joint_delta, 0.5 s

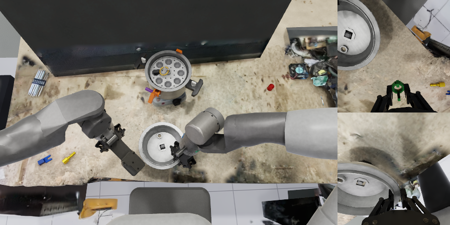R joints 123 26 -128 -117 -129 -17 -47, 264 -29 77, -16 21 -97, -72 -69 -3, 13. L joints -143 41 136 -122 -37 14 -68, 308 162 144, 0 0 -100, -71 70 0, 23. Camera 146 0 849, 34 0 -94, 0 -100 0

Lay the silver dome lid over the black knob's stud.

R504500501502503498495487 L500500500500500500500477
